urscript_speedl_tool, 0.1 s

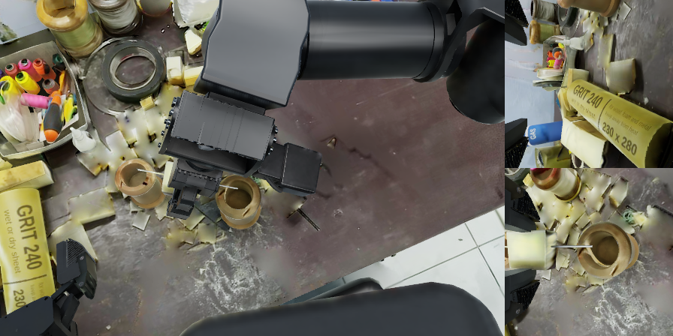R -99 654 178, -27 96 5, -19 0 -98, 41. L -289 617 68, -39 57 72, -88 -1 -48, 82. Camera 784, 0 96 29, 100 0 0

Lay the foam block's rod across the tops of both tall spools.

speedl(in_tool([0.005, 0.003, 0.037, 0.00, 0.00, 0.00]), a=5) # right
rq_move(255) # right
speedl(in_tool([0.000, 0.000, 0.000, 0.00, 0.00, 0.00]), a=5) # left
rq_move(1) # left
